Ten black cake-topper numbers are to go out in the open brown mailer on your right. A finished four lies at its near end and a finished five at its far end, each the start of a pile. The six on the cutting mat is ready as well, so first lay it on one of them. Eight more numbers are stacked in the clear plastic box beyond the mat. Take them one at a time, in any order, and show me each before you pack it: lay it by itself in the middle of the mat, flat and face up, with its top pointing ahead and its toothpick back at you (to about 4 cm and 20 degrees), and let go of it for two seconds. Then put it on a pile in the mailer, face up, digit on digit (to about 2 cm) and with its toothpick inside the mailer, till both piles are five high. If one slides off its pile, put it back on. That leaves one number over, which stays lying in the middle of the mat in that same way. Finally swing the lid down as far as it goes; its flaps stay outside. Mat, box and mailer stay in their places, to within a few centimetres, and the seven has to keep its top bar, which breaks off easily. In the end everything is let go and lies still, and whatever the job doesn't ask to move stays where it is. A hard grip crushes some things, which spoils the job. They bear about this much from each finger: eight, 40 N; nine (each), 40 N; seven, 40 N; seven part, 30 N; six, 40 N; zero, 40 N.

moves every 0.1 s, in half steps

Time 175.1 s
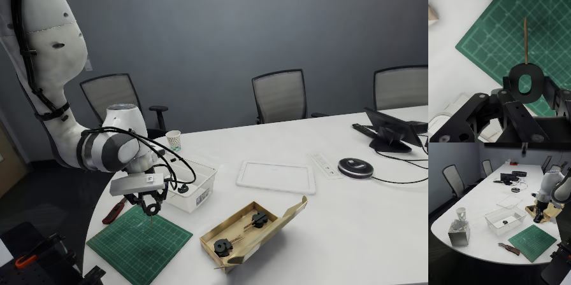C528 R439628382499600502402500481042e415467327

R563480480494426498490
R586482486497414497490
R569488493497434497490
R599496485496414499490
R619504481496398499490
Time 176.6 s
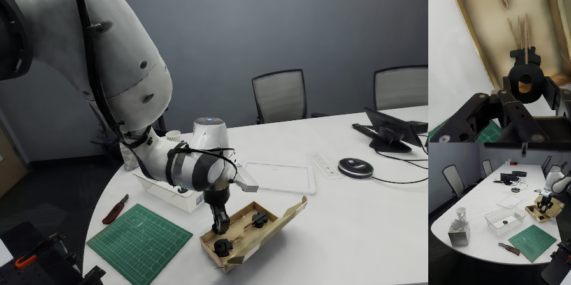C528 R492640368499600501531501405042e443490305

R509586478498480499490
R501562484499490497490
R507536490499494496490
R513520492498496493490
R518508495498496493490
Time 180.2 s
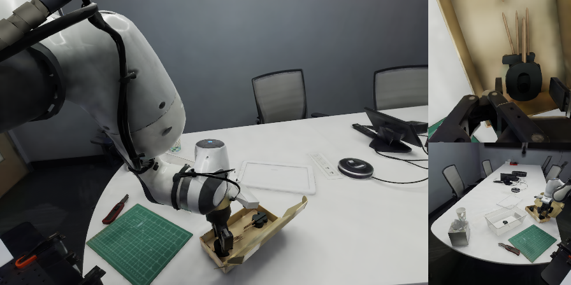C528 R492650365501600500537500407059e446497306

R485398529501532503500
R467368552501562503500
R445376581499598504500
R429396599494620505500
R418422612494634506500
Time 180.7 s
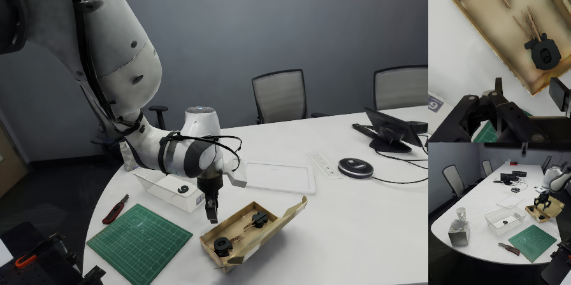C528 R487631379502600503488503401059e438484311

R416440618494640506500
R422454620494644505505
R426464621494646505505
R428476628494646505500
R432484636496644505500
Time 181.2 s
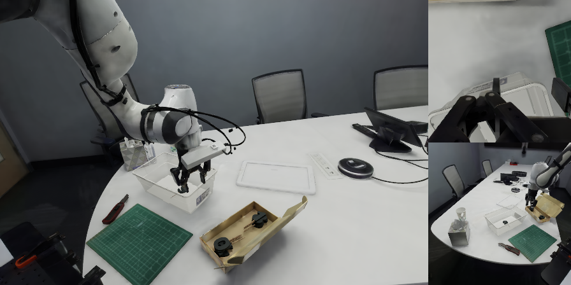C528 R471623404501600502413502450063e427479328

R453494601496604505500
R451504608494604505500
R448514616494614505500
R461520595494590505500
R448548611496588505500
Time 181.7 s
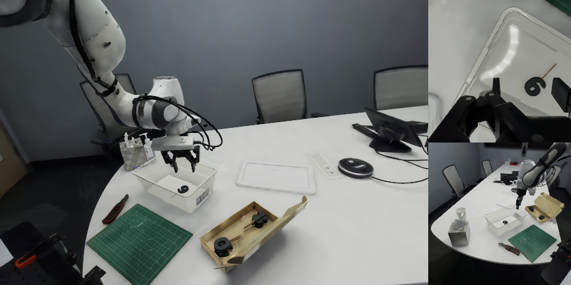C528 R460620423502600502401502515063e419481342

R442574622496592507500
R446616617496578507500
R450648612494558506500
R465648583494534506500
R481634561494518505500
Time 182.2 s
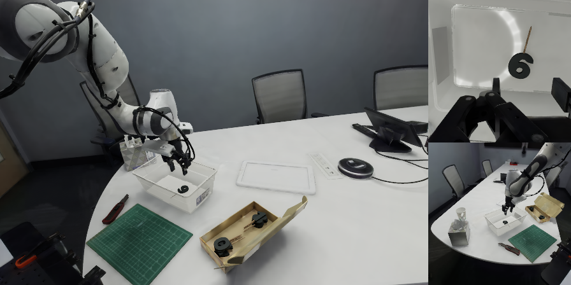C528 R450636441502600501415501552063e414494356

R496596539496510505500
R502560526497506503500
R503536518
R498524512
R491524508
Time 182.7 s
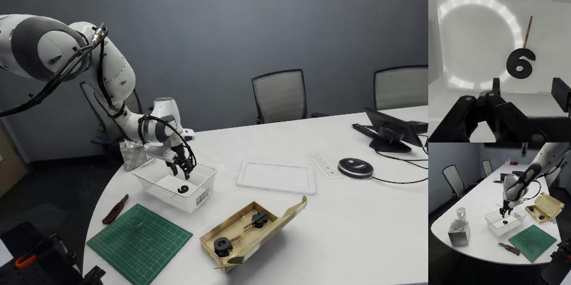C528 R452642444502600502416501554063e415502360

R488526505496502505500
R489526503496500505500
R493520502
R497510501
hold
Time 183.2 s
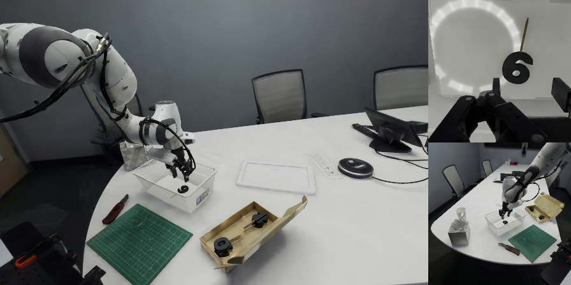C528 R450646445500600500417500555063e415505361

R501496498
R499494497
R499496497
R497496497
R497496497
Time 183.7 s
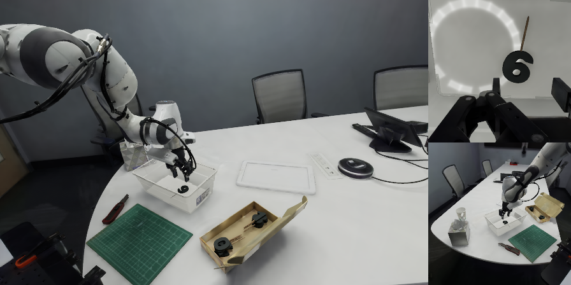C528 R450646445500600500416500554063e415506361

R497496497
R497496497
R499496497
R499496497
R501514496500510500500
R503532497500520500500
R507552498500530500500
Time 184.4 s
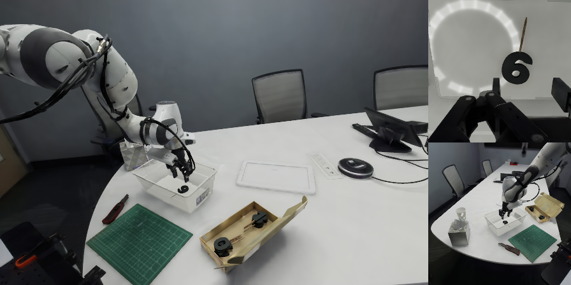C528 R450647444499600500418499558063e415507361

R511568499498536499500
R513570506501528496500
R512566514502518494500
R511552518502512494500
R512542521504508495500
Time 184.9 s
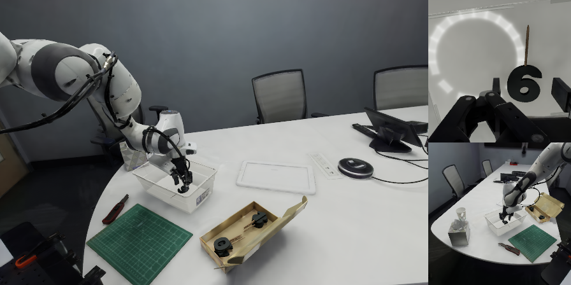C528 R450656443497600498426499567063e415512363

R513530519504506493500
R514522517504506493500
R512516514504504493500
R512514514504504495500
R510514514504504495500
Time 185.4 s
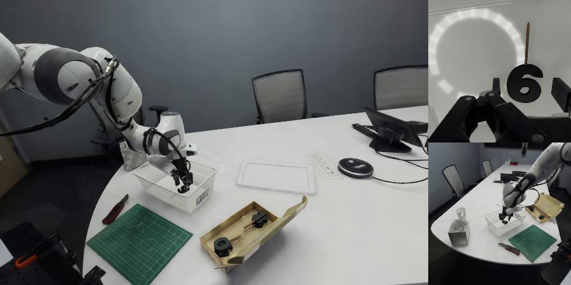C528 R450657443498600499426499568063e415514364

R510514514504504495500
R509514511502504494500
R506512508
R503508505
hold
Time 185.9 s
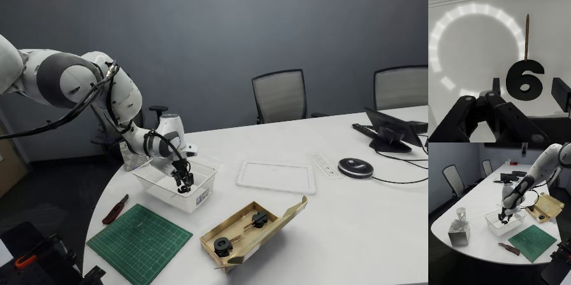C528 R451659445500600500427500569063e414517365

hold
R503496497
R501496496
R499498496
R499498497
R499498497
R499498497
R499498497
R499498497
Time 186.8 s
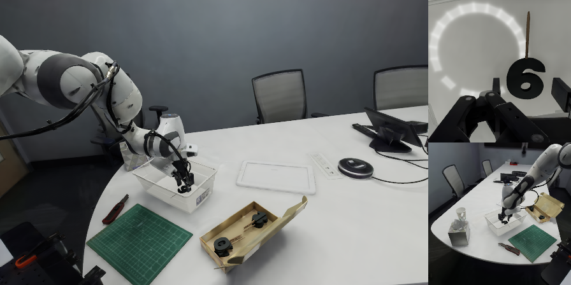C528 R452659445500600500428500569063e414517365

R499498497500500500460
R499498497500500500460
R499498497500500500460
R499498497500500500460
R499498497500500500460
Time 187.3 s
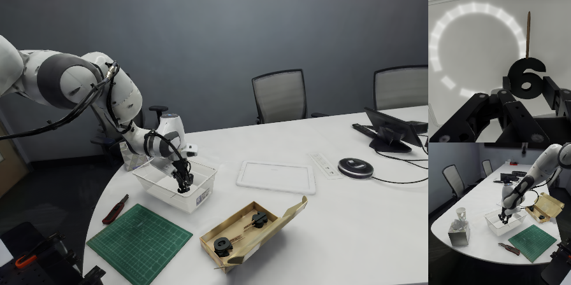C528 R452659445500600500428500569043e414517365

R499498497500500500460
R499498497500500500460
R499498497
R499498497
R497498497
R497498497
R499466497
R499434497
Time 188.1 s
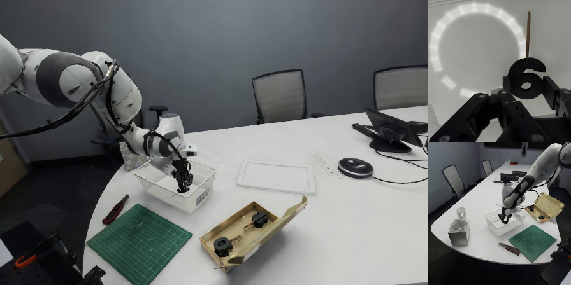C528 R452658445501600500428501569043e414514364

R500378500
R497336497
R484314472497498503490
R469308446496496505490
R442360393494494505490
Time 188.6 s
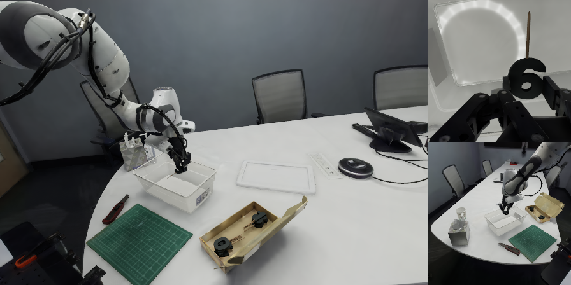C528 R452630445502600502427500569043e412495358

R420414349494490505490
R403464318496486505490
R399490310499484504490
R401498309501482503490
R406494315502482501490
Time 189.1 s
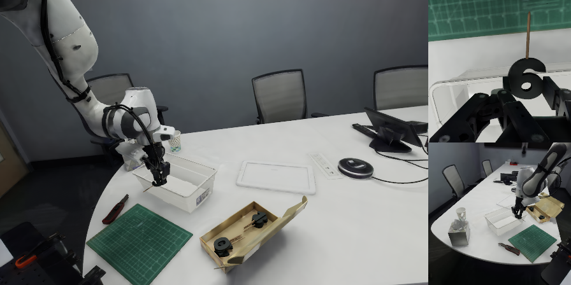C528 R435626414500600498423501564043e406475346

R414514330503484499490
R423536345503484499490
R445582382503488499490
R464624417503492497490
R487638462
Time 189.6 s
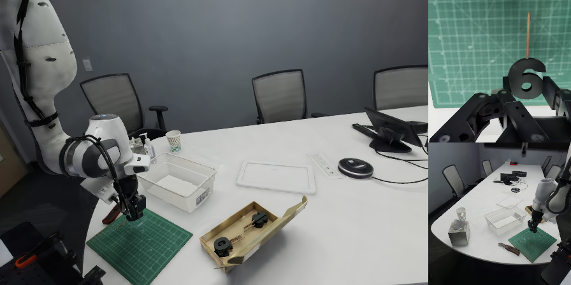C528 R420638385499600499419499559043e405472344

R500646494
R514620515
R524594529
R531564535
R533544536
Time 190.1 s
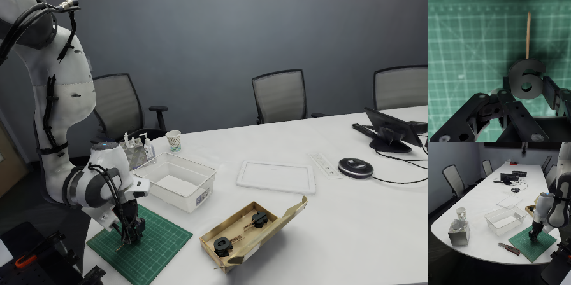C528 R417655381498600499418499558042e408487356

R531528533
R528520530
R527516527
R525514527
R525514527
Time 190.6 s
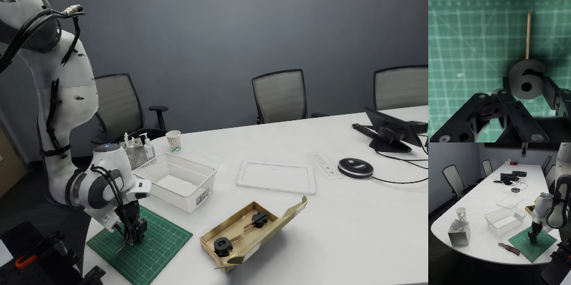C528 R418656382498600499418499558042e408488357

R525514527
R520514523
R512512514
R506508506
R502504501
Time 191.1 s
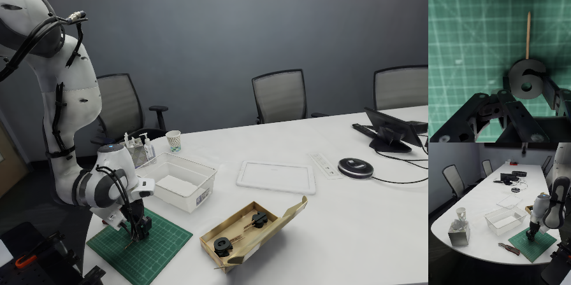C528 R421658386500600500418500557042e408491358

hold
R499496497
R499496497
R499496497
R499496497
R499496497
R499496497
R499496497
R499496497
R499496497499500502520
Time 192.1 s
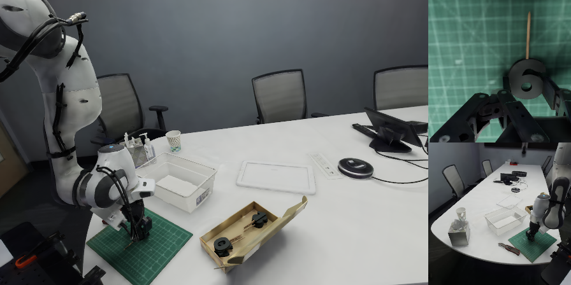C528 R421658386501600500418501558042e408491359

R499496497499500502520
R499496497499500502520
R499496497499500502513
R499496497
R499496497
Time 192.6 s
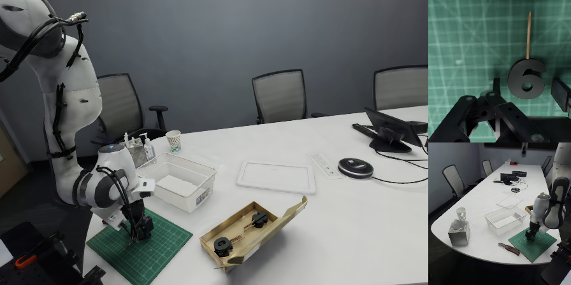C528 R421658386500600500419501558062e408491359

R499496497
R499496497
R498498499
hold
hold
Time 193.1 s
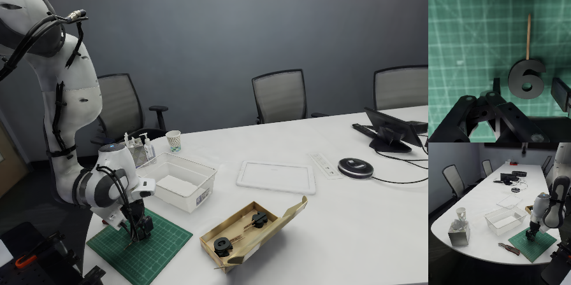C528 R421658385500600500419500558062e408489357

hold
R500470500
R500440500
R520390496500502500500
R538350491
R582346480501508498489
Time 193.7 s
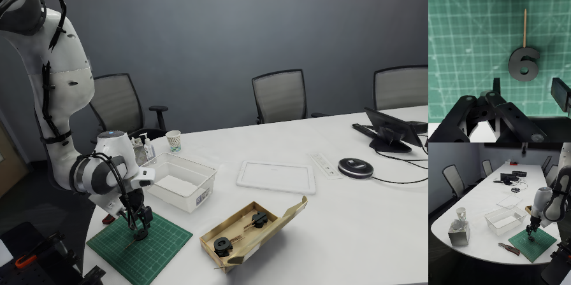C528 R424645386499600499419500559061e408480349

R619354471501510498489
R646384463501512498484
R661412461503514499492
R666434467502516501485
R669446478502516501491
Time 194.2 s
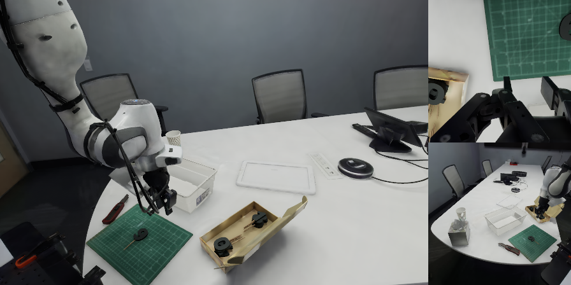C528 R453624377500600499425501566037e412466328

R672450488502516501486
R674452493502516501492
R676452495502516501486
R680454495502516501491
R682458495502516501485
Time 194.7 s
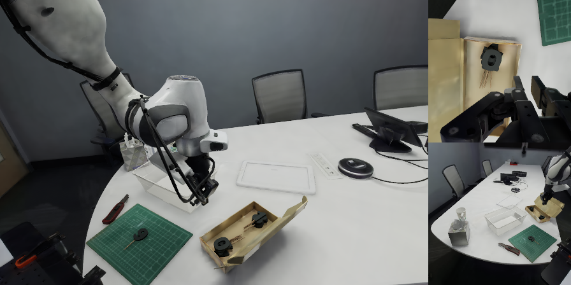C528 R484611371500600499432501573016e417466320

R685466494504516501491
R684478481504514501488
R685488467502514501494
R672504448502510501493
R659514435500508500500
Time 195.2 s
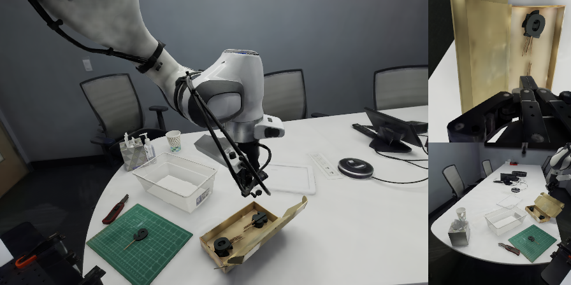C528 R514601361500600500438500578001e426471316

R641526421
R629532411
R618546407
R612556406
R586584435
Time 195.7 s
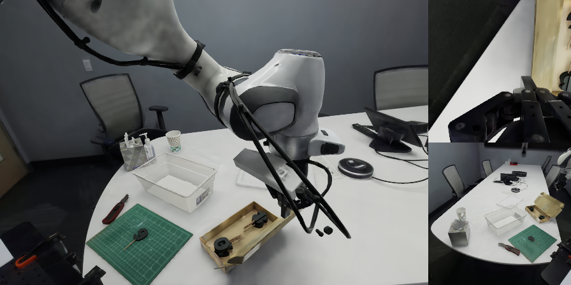C528 R534603341500600499439500579000e434479311

R563610466
R530622510
R511624539
R490588570
R471552590502502494500
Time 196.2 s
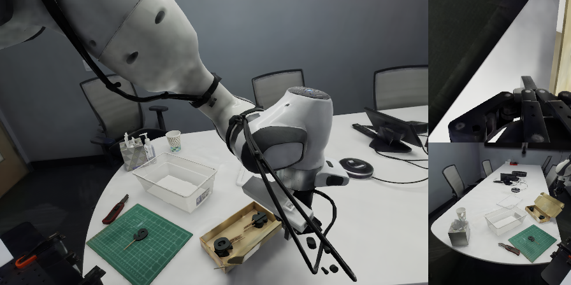C528 R534618342497600500438498578000e440487312

R459516602500504494500
R448496603500506494500
R437490599500506494500
R432488594500508494500
R429500591500508494500
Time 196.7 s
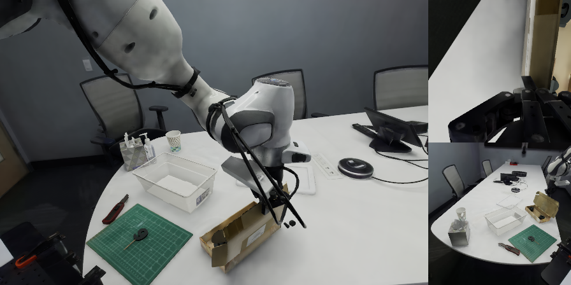C528 R523616362497600500438498578000e436485320

R427512590500506494500
R430536587500506494500
R433556586500506494500
R442576576500506494500
R453592569500506494500
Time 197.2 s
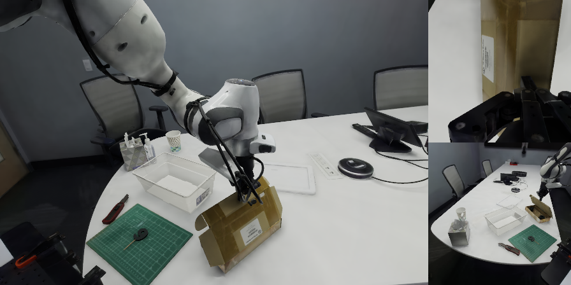C528 R508620379497600500438498578000e432483327

R469610557500506494500
R481620546499506491500
R496618532499506491500
R508612521499506491500
R520590515499504491500
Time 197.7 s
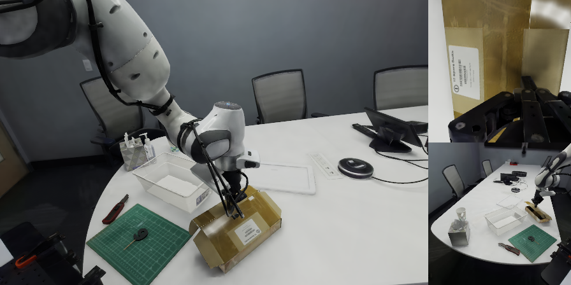C528 R501635385496600501439497579000e434491333

R526570510499504491500
R527554509499504491500
R525546508499504491500
R522540509499504491500
R522540509499502491500
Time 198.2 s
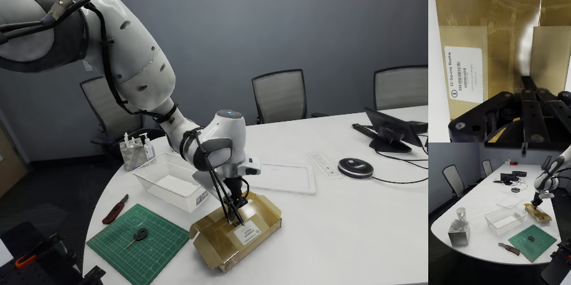C528 R502640385496600501439497579000e436495334

R520538509499502491500
R521536507499502491500
R519534506499502491500
R519532506499502491500
R519532506499502491500
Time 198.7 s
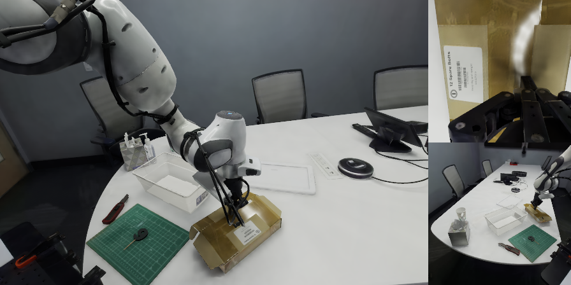C528 R502641386496600501439497579000e436496334

R519532506499502491500
R515528505498502493500
R511522506497502495500
R507510504
R500500500500500500500
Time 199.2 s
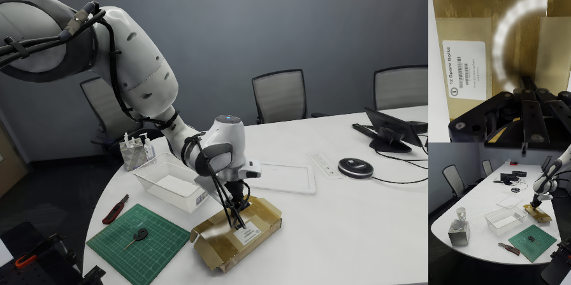C528 R504644386500600500439500579000e436498336

R500500500
hold
hold
R498468499500500500514
R498436499500500500507
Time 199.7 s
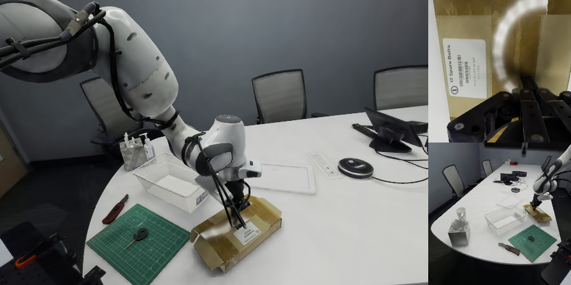C528 R505643387500600500439500579007e436497335

R497382497500500500540
R492336493499500502540
R479334487496500505540
R468352481496500507540
R460402481498500508540
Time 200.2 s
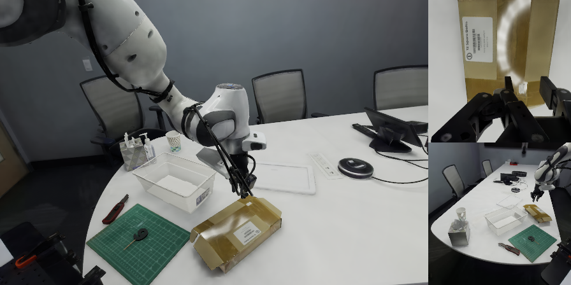C528 R509621389503600501439501579042e431487333

R458448480498500508540
R460478481498500508540
R463490484498500508533
R468488488500500506524
R472486489500500506514
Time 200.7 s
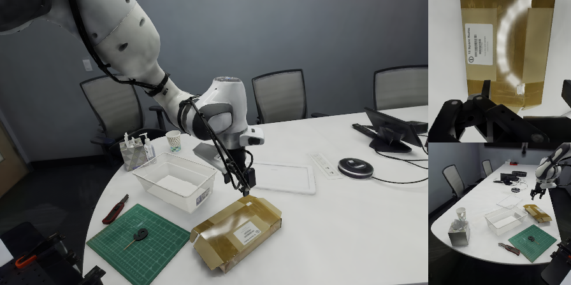C528 R507619387501600500439501579086e429483331

R476484490501500504505
R481484494
R489488496
R494494498
hold
